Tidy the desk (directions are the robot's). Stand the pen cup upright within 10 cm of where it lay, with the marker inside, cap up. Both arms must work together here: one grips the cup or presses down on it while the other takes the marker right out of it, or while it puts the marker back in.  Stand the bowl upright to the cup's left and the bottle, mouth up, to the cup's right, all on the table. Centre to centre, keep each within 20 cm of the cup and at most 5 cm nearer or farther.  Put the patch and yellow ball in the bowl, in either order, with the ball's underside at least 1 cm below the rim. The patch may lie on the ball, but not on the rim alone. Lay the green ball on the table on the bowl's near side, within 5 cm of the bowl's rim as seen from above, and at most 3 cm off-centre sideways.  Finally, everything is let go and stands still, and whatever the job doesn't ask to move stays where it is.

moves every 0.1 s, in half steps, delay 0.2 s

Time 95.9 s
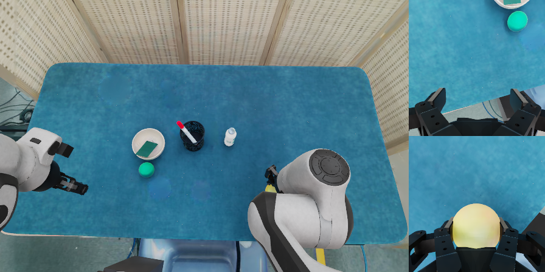C569 R552685274500600501555501416052e551552180 L408662276500600500594500466085e408564161

R432496539
R430500543498502501490
R419502548
R435504540
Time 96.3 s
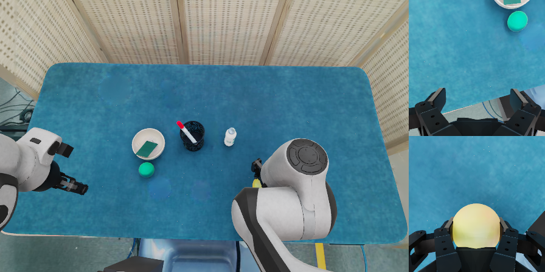C569 R542682279500600501556501417052e550552182 L408662276500600500594500466085e408564161

R432506542496502500490
R428506544496500500490
R418506551
R437508543
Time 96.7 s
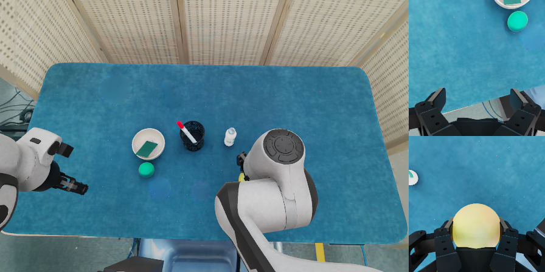C569 R531680283500600501558501418052e550552186 L408662276500600500594500466085e408564161

R433510545498500496490
R433512548
R423510551498500496490
R438512545
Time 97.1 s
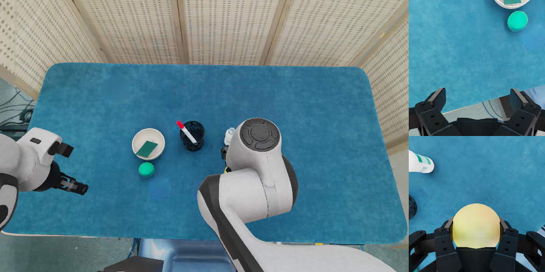C569 R520679288499600501559501419052e549553192 L408662276500600500594500466085e408564161

R436514546498500496490
R434516550498500496490
R423516555
R437516548498500496490
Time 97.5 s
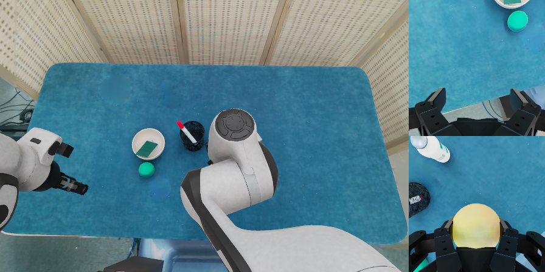C569 R510679292499600501560501420052e547554198 L408662276500600500594500466085e409564161

R434518550
R431518553498500496490
R421520556499500498490
R438520549
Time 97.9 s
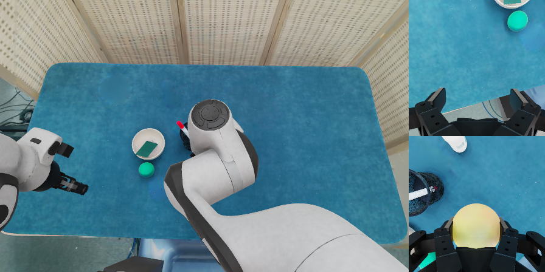C569 R499679297499600500562501421052e546557205 L408662276500600500594500466085e409564161

R434522550499500498490
R431524553
R421524559500500496490
R435524551
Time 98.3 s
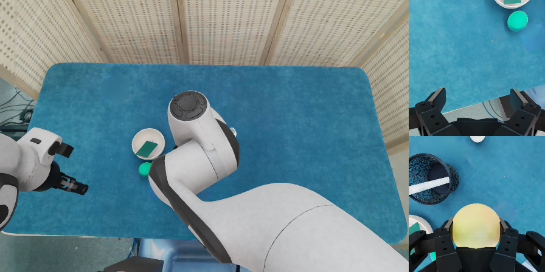C569 R489679301499600500563501423052e544560212 L408662276500600500594500466085e409564161

R431528553499500498490
R430530556
R421532561501500497490
R438530554
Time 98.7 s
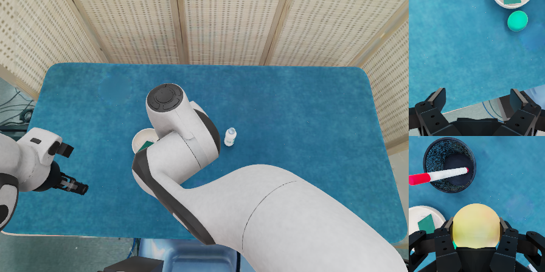C569 R478680306499600500565501424052e540564219 L408662276500600500594500466085e409564161

R434534554500500496490
R433538557
R423540564500500496490
R440538557
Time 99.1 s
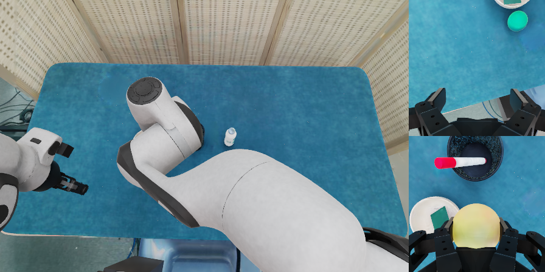C569 R467682310499600499567500426052e536569226 L408662276500600500594500466085e409564161

R440548557
R439556560503502496490
R436562562
R452554554
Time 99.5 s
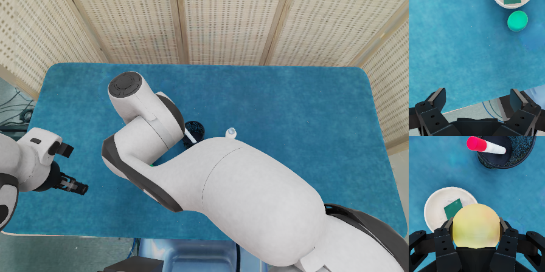C569 R457685314499600499569500427052e531576232 L408662276500600500594500466085e409564161

R465562549503502496490
R478566544
R488566541
R494558535
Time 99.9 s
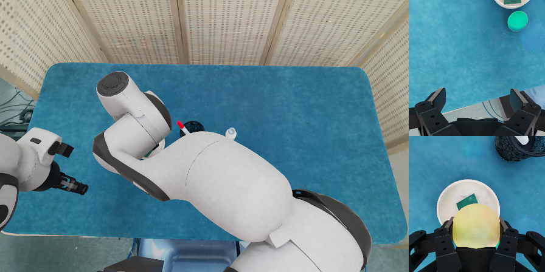C569 R450690317498600499570500428052e527583237 L408662276500600500594500466085e409564161

R498554533504502495490
R500548530505504497490
R504544528505504497490
R504544528505504497490
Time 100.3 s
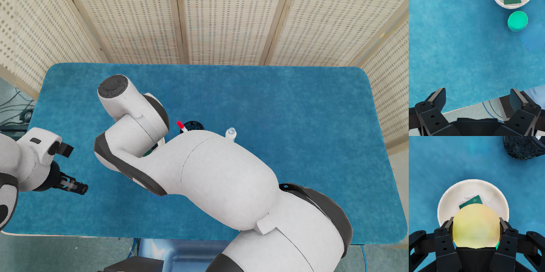C569 R448696319499600498570499429052e525588239 L408662276500600500594500466085e409564161

R504540528505504497490
R504540528506504499490
R503540526506504499490
R503542526506504499490
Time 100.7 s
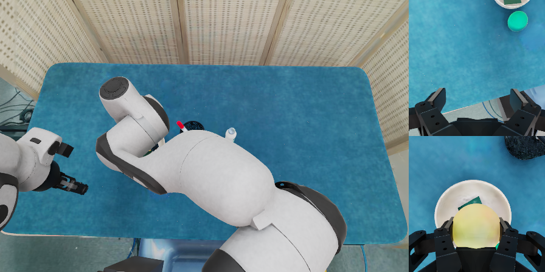C569 R448699319500600497570498429052e524589240 L408662276500600500594500466085e409564161

R503538526508504498490
R504532528508504498490
R502528529508504498520
R501524527506504499520
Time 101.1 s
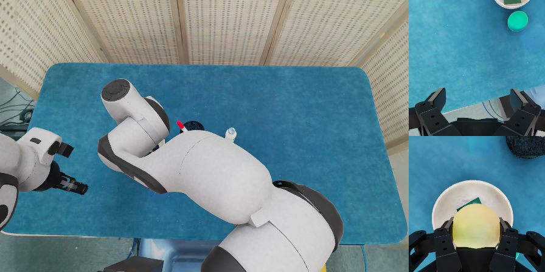C569 R448701319500600497570498429052e524590241 L408662276500600500594500466085e409564161

R503524526507504501520
R503524526506504499512
R502522521506504499500
R501518515
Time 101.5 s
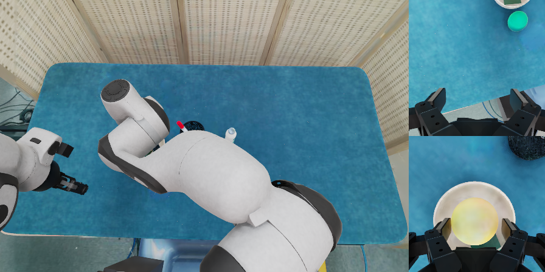C569 R449702320500600498570499429072e524591241 L408662276500600500594500466085e409564161

R499508507
hold
R500496500
R501496497
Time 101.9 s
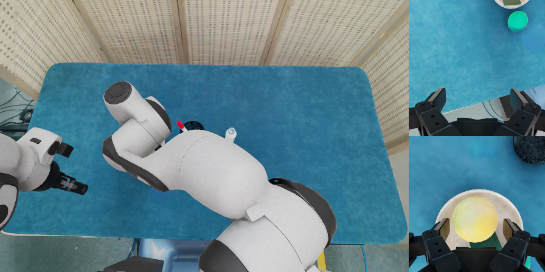C569 R449704322500600500569500428072e523593242 L408662276500600500594500466085e409564161

R501496497
R501496497
R501496497
R504496498
R504496498
R504496498
R504496498
R504496498
R504496498
R504496498
R504498498
R504498498
R503500496
R503500496
R503500496
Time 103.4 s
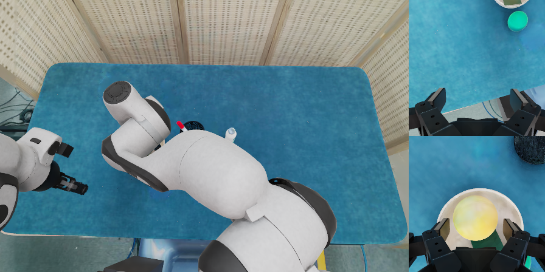C569 R448704322500600501569500428072e523592242 L408662276500600500594500466085e409564161

R503474496
R503448496
R532424483498500501513
R556410470498500501513
R579424453496500502510
R593442441
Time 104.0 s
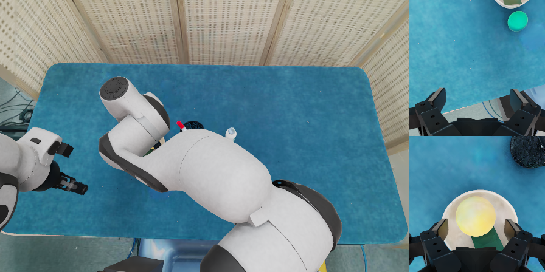C569 R450696323501600502569501427084e525588240 L408662276500600500594500466085e409564161

R598462433495498503500
R575478441496498505500
R570484444497496506500
R569484442497496506500
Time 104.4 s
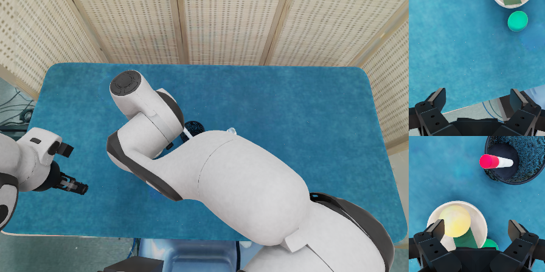C569 R464688318503600501568499426085e532577233 L408662276500600500594500466085e409564161

R575482441498496508500
R560484451499496507500
R563482452499498507500
R565480451499498507500
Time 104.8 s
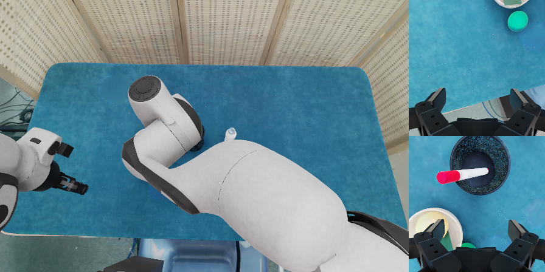C569 R475686312503600500568498427085e537570227 L408662276500600500594500466085e409564161

R572480448499496507500
R559482457502496508500
R562482455502496508500
R564482454502496508500
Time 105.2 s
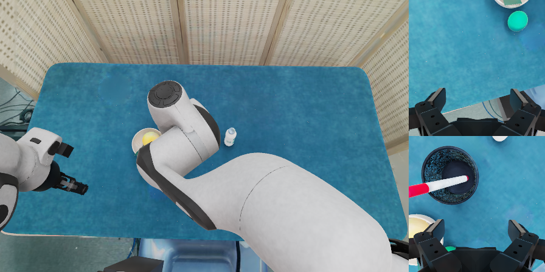C569 R486683307503600499568497427085e542564220 L408662276500600500594500466085e409564161

R571480450501496506500
R558482460503496505500
R559482459503496505500
R561482458504496507500
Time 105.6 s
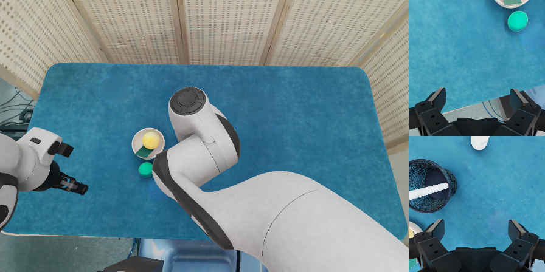C569 R497681301503600498568497427085e545559212 L408662276500600500594500466085e409564161

R566482458504496507500
R558484464504498507500
R554484469504498507500
R543486474504498507500
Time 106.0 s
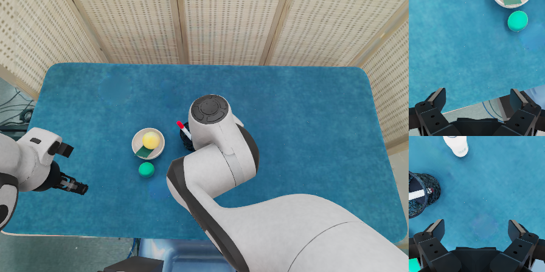C569 R507679295503600498568497427085e547556204 L408662276500600500594500466085e409564161

R536490478503496505500
R528492485505496504500
R521492489505496504500
R515494490504496507500
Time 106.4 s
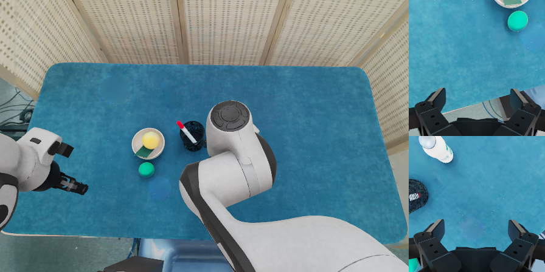C569 R514678292503600498568497426085e548554197 L408662276500600500594500466085e409564161

R512494493504496507500
R511494494504496507500
R512494496504496507500
R510494497503496505500
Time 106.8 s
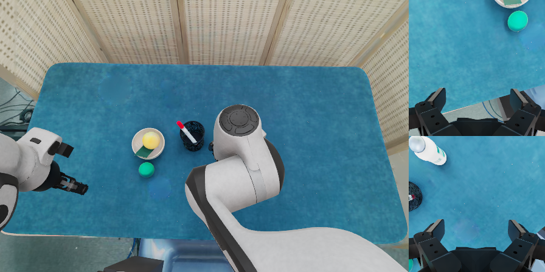C569 R518677290503600498568497427085e548554194 L408662276500600500594500466085e409564161

R504496500505498504500
R499496503505498504500
R495496503503496505500
R494498506503496505500
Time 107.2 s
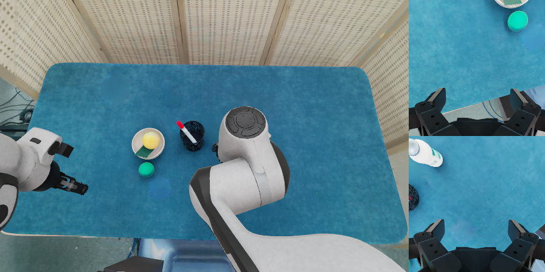C569 R520677289503600498568497427085e548553193 L408662276500600500594500466085e409564161

R494498506503496505500
R494498506503498505500
R494498506503498505500
R495498503
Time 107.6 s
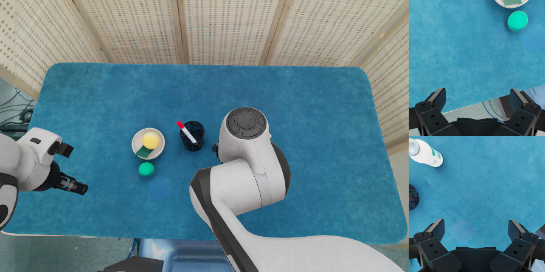C569 R519677289502600499568498427085e549553192 L408662276500600500594500466085e409564161

hold
hold
hold
hold
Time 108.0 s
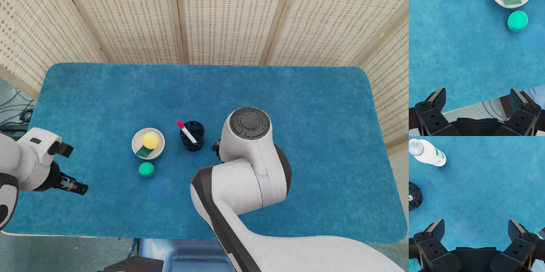C569 R519676289500600500569500427085e549553192 L408662276500600500594500466085e409564161

hold
hold
hold
hold
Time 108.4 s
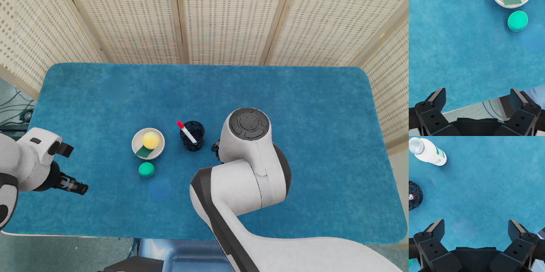C569 R519676289500600500569500428085e548553192 L408662276500600500594500466085e409564161

hold
hold
hold
hold
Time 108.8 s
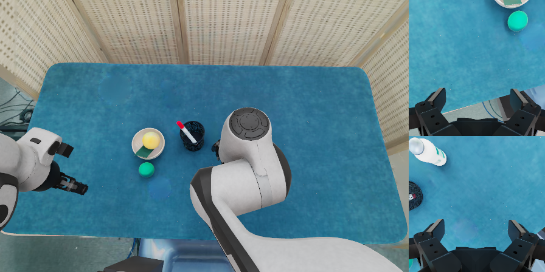C569 R519676289500600500569500428085e548553192 L408662276500600500594500466085e409564161

hold
hold
hold
hold
